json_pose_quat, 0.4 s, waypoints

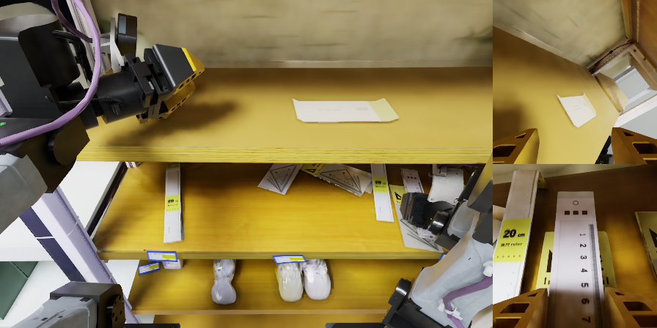R 275 -374 41, 84 -15 -52, -18 -98 -2, 35. L 247 89 350, 60 -80 -1, -50 -39 77, 45. Camera -155 6 526, 76 1 -65, 0 -100 -1
{"right": {"position": [0.275, -0.374, 0.041], "rotation": [0.037, 0.868, -0.084, 0.489], "gripper": 0.035}, "left": {"position": [0.247, 0.089, 0.350], "rotation": [0.553, 0.712, -0.013, 0.434], "gripper": 0.045}}

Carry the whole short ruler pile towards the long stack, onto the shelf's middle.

{"right": {"position": [0.255, -0.363, 0.059], "rotation": [0.037, 0.847, -0.081, 0.524], "gripper": 0.022}, "left": {"rotation": [0.552, 0.711, -0.014, 0.434]}}
